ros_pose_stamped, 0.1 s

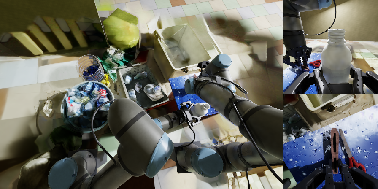R 430 -424 484, -1 0 -100, -18 -98 0, 20. L 254 -378 567, 27 -94 -21, -96 -28 0, 68. Camera 110 -6 1333, 32 -5 -95, -7 -100 3
right_pose: {position: {x: 0.4300, y: -0.4236, z: 0.4840}, orientation: {x: 0.996, y: -0.089, z: -0.003, w: 0.001}}
right_gripper: {position: 0.0198}
left_pose: {position: {x: 0.2536, y: -0.3776, z: 0.5669}, orientation: {x: 0.622, y: -0.468, z: 0.502, w: 0.377}}
left_gripper: {position: 0.0678}

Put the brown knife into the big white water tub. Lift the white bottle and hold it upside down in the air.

right_pose: {position: {x: 0.4418, y: -0.4250, z: 0.5238}, orientation: {x: 0.996, y: -0.089, z: -0.002, w: 0.001}}
right_gripper: {position: 0.0004}
left_pose: {position: {x: 0.2601, y: -0.3690, z: 0.6070}, orientation: {x: 0.622, y: -0.468, z: 0.503, w: 0.377}}
left_gripper: {position: 0.0271}
